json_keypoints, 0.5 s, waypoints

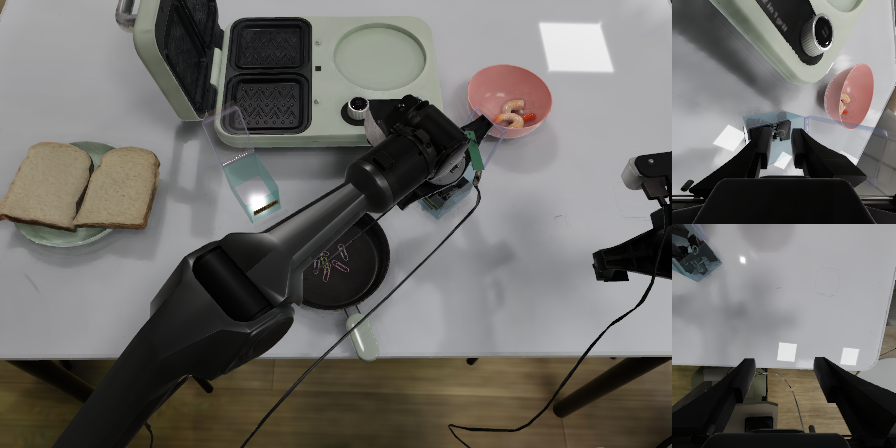R 251 -338 141, 22 -6 -97, 8 -99 8, 70. L 428 -149 61, 39 -28 -87, 53 -71 47, 22. Camera 17 10 680, 47 0 -88, -1 -100 0
{"right": {"points": [225.0, -330.1, 257.4, 247.8, -292.7, 136.9, 255.0, -382.3, 144.3]}, "left": {"points": [380.6, -114.9, 166.1, 439.0, -163.8, 71.1, 416.8, -134.0, 51.4]}}

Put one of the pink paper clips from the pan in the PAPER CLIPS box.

{"right": {"points": [224.4, -331.4, 257.5, 247.8, -293.5, 137.3, 254.7, -383.3, 144.3]}, "left": {"points": [379.6, -115.9, 165.2, 437.5, -163.9, 69.6, 416.6, -135.6, 51.0]}}
